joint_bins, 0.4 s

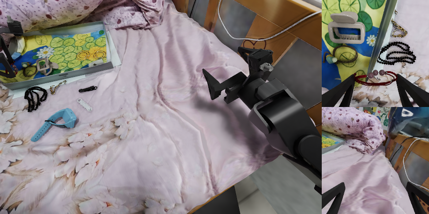R joints -6 39 36 -131 -9 -18 29, 492 -131 140, 91 42 -5, 41 -85 33, 99. L joints 95 -67 -111 70 83 -55 -70, 525 477 87, -5 -4 -100, -84 -54 6, 67. Torso joints 220. Base. Camera 218 27 401, 48 0 -87, 0 -100 0

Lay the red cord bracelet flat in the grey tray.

128 128 128 128 128 128 128 253 117 190 131 61 139 109 136 144 128 128 128 128
